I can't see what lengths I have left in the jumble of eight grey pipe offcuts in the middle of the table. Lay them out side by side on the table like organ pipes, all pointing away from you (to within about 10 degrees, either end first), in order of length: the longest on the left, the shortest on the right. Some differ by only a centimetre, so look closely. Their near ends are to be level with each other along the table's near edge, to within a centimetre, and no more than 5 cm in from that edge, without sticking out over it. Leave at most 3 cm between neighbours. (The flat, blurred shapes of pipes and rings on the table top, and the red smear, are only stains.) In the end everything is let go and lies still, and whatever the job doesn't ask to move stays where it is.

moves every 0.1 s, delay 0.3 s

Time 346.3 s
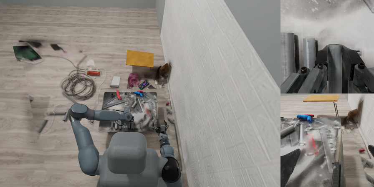C559 R543823372489532594599502511102e568791212 L475846384500594534600499503021e395735348

L498502501500500500508
L497501501
L498501501
L498501501
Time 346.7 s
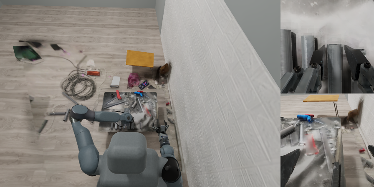C559 R543823372489532594599502511102e568791212 L474849383500594534600499502032e395738347

L498501501
hold
hold
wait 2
L501485503
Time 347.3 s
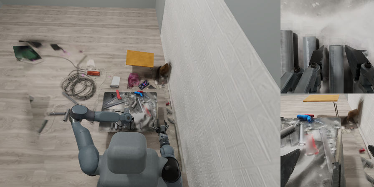C559 R543823372489532594599502511102e568791212 L474849383500594534600499503032e394738347

L502470506
L513469530501510499500
L520478550501521499500e503492502
L518488564502524500506e509498504
L519494563502524500506
L515498554501520500506
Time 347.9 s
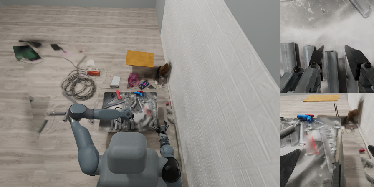C559 R543823372489532594599502511102e568791212 L477841390504595532600499490032e394734347

L511498549501516500500
L506504535501509500500
L504508523e522488508
L502508509e516488506
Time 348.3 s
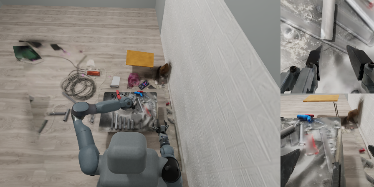C559 R543823372489532594599502511102e568791212 L485839413516594530590499457039e400732350

L499501505
L499498503
L501498501
L501498501
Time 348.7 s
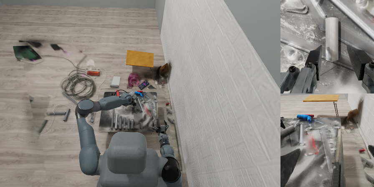C559 R543823372489532594599502511102e568791212 L486841420517594530588499452039e406730353

L501499501
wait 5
L501507502500501500500
L502513504
L501519504e515500505
L502520504e518498505
L499513505
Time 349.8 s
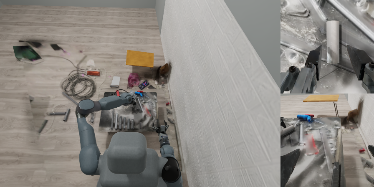C559 R543823372489532594599502511102e568791212 L487842421518594530588499452039e407730353

L498508505
L499506501500500501472
L499504499500500501472e504497501
L499502499500500500481e503496501
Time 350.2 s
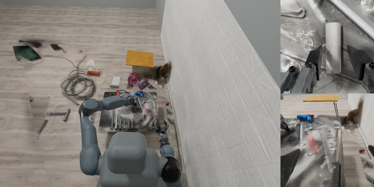C559 R543823372489532594599502511102e568791212 L488848423518594530588499452039e412730355

L498501499500500500490
L498501499500500500490
L499501499500500501490
L499495499
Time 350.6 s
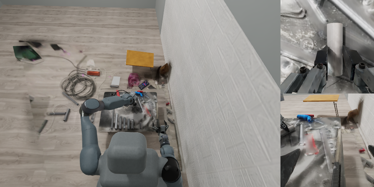C559 R543823372489532594599502511102e568791212 L488849423518594531588499452022e414730355

L500488498
L501480500
L500476501
L501484501e501482500
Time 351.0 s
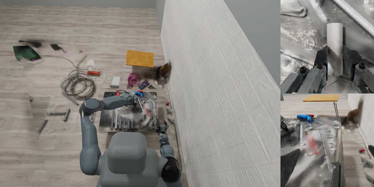C559 R543823372489532594599502511102e568791212 L488848423517594530588500452022e413729355

L501494501e503488500
hold
hold
hold
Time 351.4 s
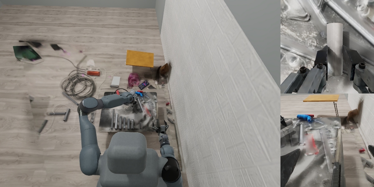C559 R543823372489532594599502511102e568791212 L488841423517594530588500452022e412724355

hold
L502499486500498499490
L503499473500495499490
L505499454499489500490
L507498444499484500490
L510499436498484500490
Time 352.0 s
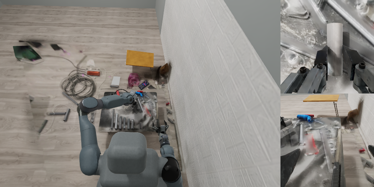C559 R543823372489532594599502511102e568791212 L488841420516594531589500455022e412723354

L509500434498483500490
L509501434498482499490e496530499
L510501433498483499490e498540499
L510505440498487499490
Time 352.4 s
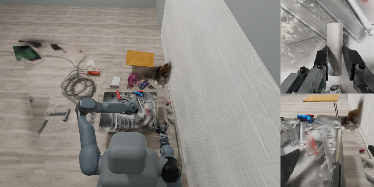C559 R543823372489532594599502511102e568791212 L489840400507594534598500479022e410724354

L510508448498493499490
L506515467e505524499
L502522482e502525498
L500520492499500500506
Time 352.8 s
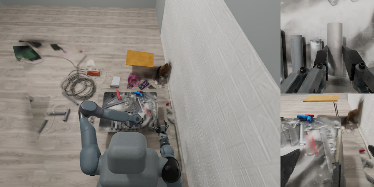C559 R543823372489532594599502511102e568791212 L493841376500594534600499502022e410734354

L499514498
L499507501500499500514
L499504500500499500513
L500502500500500500509
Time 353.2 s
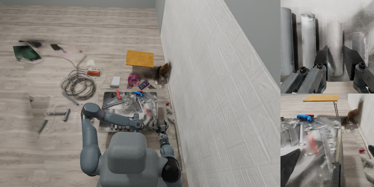C559 R543823372489532594599502511102e568791212 L494848370500594533600499503023e412741354

hold
hold
hold
hold
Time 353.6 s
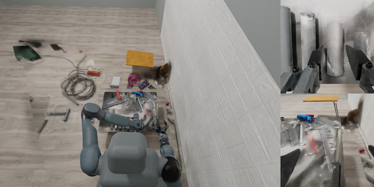C559 R543823372489532594599502511102e568791212 L494849370500594534600499503034e412742353

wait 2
L500486500
L500472500
L494456502
L487449502
L481454503
L478461502e470482490
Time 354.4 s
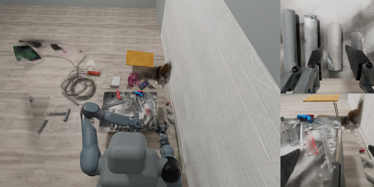C559 R543823372489532594599502511102e568791212 L493842369499594533600500503034e410738353

L478472501e473487489
L483478500
L491487500
L497494500
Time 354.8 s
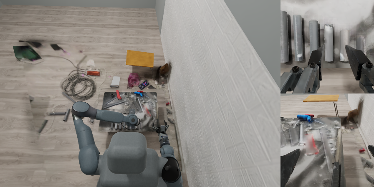C559 R543823372489532594599502511102e568791212 L485826370500594533600499503034e400730350

hold
hold
hold
hold
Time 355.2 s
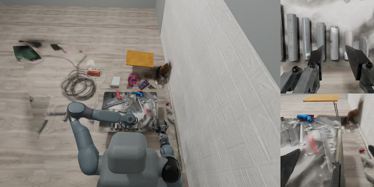C559 R543823372489532594599502511102e568791212 L482822370500594533600499503034e395727348

hold
hold
hold
hold
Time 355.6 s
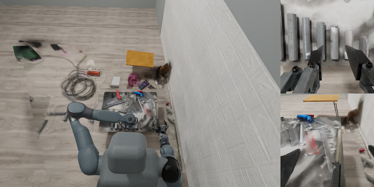C559 R543823372489532594599502511102e568791212 L482822370500594533600499503034e395727348

hold
hold
hold
hold
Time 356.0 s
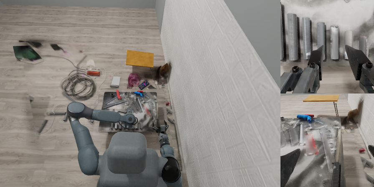C559 R543823372489532594599502511102e568791212 L482822370500594533600499503034e395727348

hold
hold
hold
hold
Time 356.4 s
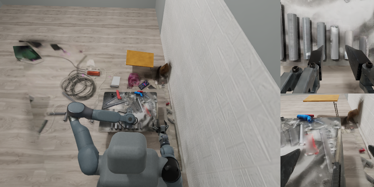C559 R543823372489532594599502511102e568791212 L482822370500594533600499503034e395727348

done
